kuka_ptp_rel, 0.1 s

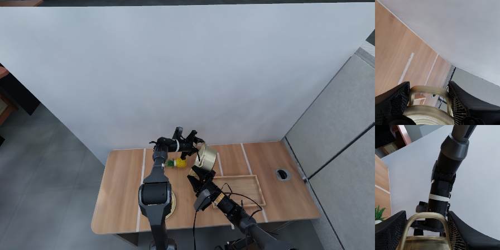R joints 15 68 -12 -28 -58 -50, 257 34 237, 72 69 7, 21 -32 92, 55. L joints -2 109 -77 -67 58 -1, 440 -9 175, 36 -77 -52, 41 -37 83, 52. Camera -72 59 936, 65 -1 -76, -3 -100 -1

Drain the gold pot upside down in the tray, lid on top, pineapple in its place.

R: PTP_REL {A1 0.06, A2 0.02, A3 -0.02, A4 0.06, A5 0.01, A6 -0.04}
R: GRIP(35.2)
L: GRIP(35.2)
